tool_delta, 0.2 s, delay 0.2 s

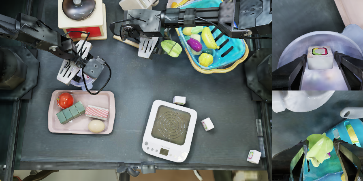R 117 788 366, 56 83 5, 30 -26 92, 38. L -170 821 275, 23 97 -10, -47 2 -88, 46. Camera 848, 1 97 25, 100 -1 0

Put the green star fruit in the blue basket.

R486504414503503502493 L546489442497501516501
